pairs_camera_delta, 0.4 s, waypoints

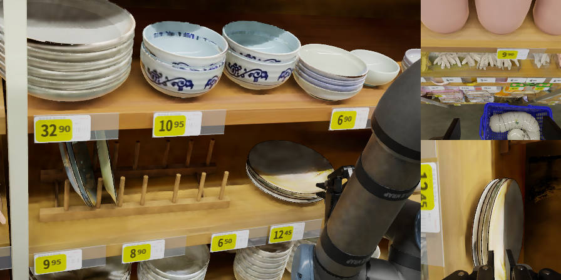R 228 102 1096, -39 -14 91, 0 -99 -15, 16. L -548 -35 410, -29 47 83, 92 -8 37, 88. Camera 707, 17 -82 -54

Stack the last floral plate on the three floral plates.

R: position x=+22 y=-9 z=-56 rotation rx=+0.3 ry=+0.0 rz=+0.1 grip=+41 | L: grip=+1
